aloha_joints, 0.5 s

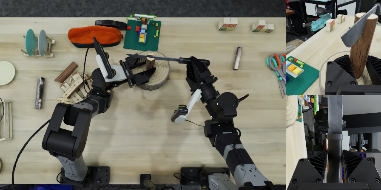R joints 4 80 31 43 -21 -87, 424 -152 200, 90 43 -10, 13 -4 99, 29. L joints -15 120 51 68 52 0, 437 -16 133, 41 -91 -1, -91 -41 1, 32. Camera 177 10 870, 19 0 -98, 1 -100 0
[-0.261, 2.091, 0.894, 1.189, 0.906, 0.005, 0.34, 0.064, 1.395, 0.535, 0.755, -0.371, -1.518, 0.31]

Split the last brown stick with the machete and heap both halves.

[-0.264, 2.105, 0.884, 1.206, 0.891, 0.002, 0.00, 0.043, 1.283, 0.639, 0.536, -0.383, -1.557, 0.00]
